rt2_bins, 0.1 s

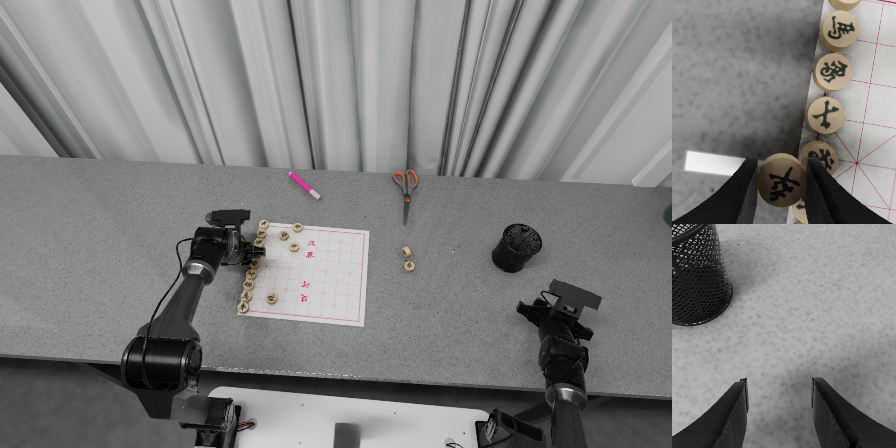R 256 -414 78, 70 -29 -65, -38 -93 1, 36. L 352 307 54, 35 4 -94, 9 -100 -1, 25. Camera -116 43 905, 56 3 -82, 6 -100 0

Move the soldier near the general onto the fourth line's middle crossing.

0 128 128 128 128 128 128 164 129 103 129 128 129 103 209
